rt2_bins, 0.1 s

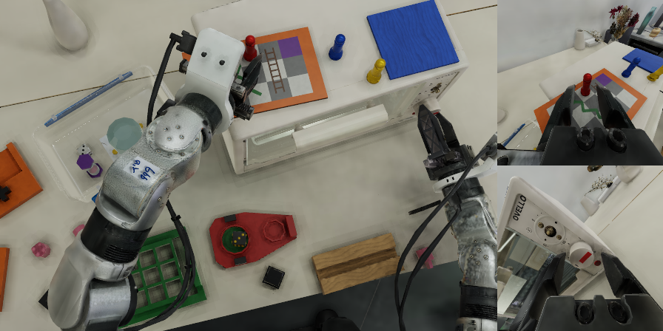R 354 -291 76, 100 5 -2, 2 -62 -78, 49. L 434 -43 217, 71 -59 -40, -63 -77 2, 28. Camera 142 16 819, 25 -5 -97, -21 -98 0

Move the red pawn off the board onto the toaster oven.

0 127 128 128 128 128 128 99 129 127 127 128 128 128 163
